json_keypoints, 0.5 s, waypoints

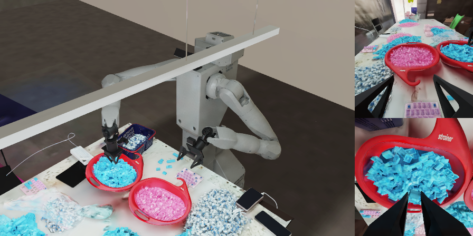R 663 -67 149, 1 0 -100, -9 100 0, 27. L 442 254 188, 93 1 -36, 0 -100 -3, 89. Base. Head 0 55. Camera 1411 1082 1344, -61 -56 -56, -67 74 0
{"right": {"points": [661.7, -67.2, 268.5, 664.7, -90.7, 148.6, 660.5, -43.9, 148.5]}, "left": {"points": [330.4, 252.0, 231.0, 442.6, 199.3, 186.5, 442.2, 308.0, 189.5]}, "base": [0.0, 0.0, 0.000], "head": [0.000, 0.952]}

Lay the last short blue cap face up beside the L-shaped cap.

{"right": {"points": [480.8, -15.5, 259.0, 473.1, -32.3, 139.0, 487.7, 1.2, 139.0]}, "left": {"points": [330.5, 252.2, 231.1, 442.7, 199.4, 186.5, 442.2, 308.2, 189.5]}, "base": [-0.1, 0.0, 0.000]}
